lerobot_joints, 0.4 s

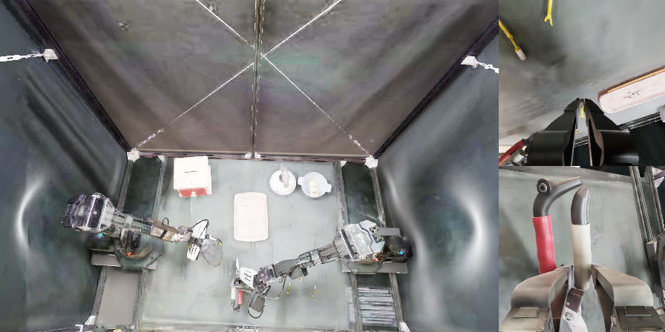R joints 17 21 22 2 -4 -65, -159 59 69, -23 73 -64, 29 68 67, 19. L joints 1 -10 64 -52 -2 73, 9 155 52, 3 -61 -80, 93 -28 25, 3. Camera -215 21 1247, 44 -1 -90, 2 -100 2
{"right_j1.pos": 17.2, "right_j2.pos": 21.3, "right_j3.pos": 22.0, "right_j4.pos": 2.3, "right_j5.pos": -3.6, "right_j6.pos": -65.0, "right_grip.pos": 29, "left_j1.pos": 0.8, "left_j2.pos": -9.8, "left_j3.pos": 63.7, "left_j4.pos": -51.6, "left_j5.pos": -1.6, "left_j6.pos": 73.4, "left_grip.pos": 5}

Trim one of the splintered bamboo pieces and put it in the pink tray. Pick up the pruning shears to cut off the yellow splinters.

{"right_j1.pos": 18.2, "right_j2.pos": 23.0, "right_j3.pos": 25.6, "right_j4.pos": 3.3, "right_j5.pos": -20.7, "right_j6.pos": -61.9, "right_grip.pos": 0, "left_j1.pos": -15.5, "left_j2.pos": -2.1, "left_j3.pos": 65.8, "left_j4.pos": -51.0, "left_j5.pos": -27.3, "left_j6.pos": 39.4, "left_grip.pos": 0}
